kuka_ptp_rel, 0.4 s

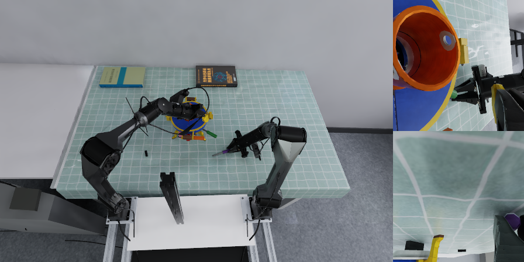R joints -8 112 -48 51 54 37, 278 -199 18, -9 65 -76, -99 -14 0, 15. L joints -36 98 -79 -45 37 -6, 342 -45 232, 29 -73 -61, -14 -67 73, 3. Camera -194 -8 968, 52 -2 -85, -1 -100 2

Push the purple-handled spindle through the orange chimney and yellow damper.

R: PTP_REL {A1 -0.69, A2 -2.05, A3 -0.94, A4 -1.95, A5 2.22, A6 2.53}
R: GRIP(0.0)
L: GRIP(0.0)
